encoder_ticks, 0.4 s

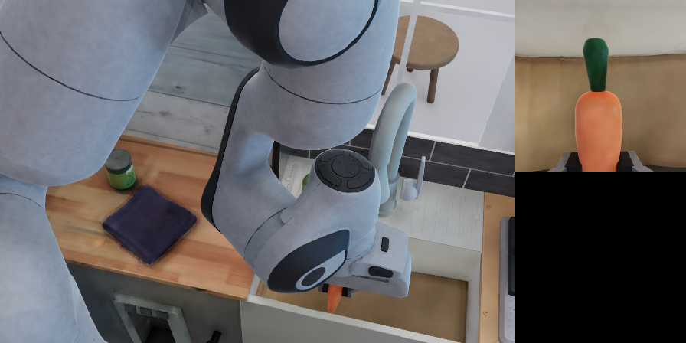R joints -47 37 -3 -151 -10 192 6, 257 -290 115, 5 -5 -100, -1 -100 5, 20. Camera -229 -294 949, 62 16 -77, 25 -97 0
1508,2470,2011,333,1929,4229,2112,20

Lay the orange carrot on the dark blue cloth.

1575,2310,2003,200,1919,4203,2106,15
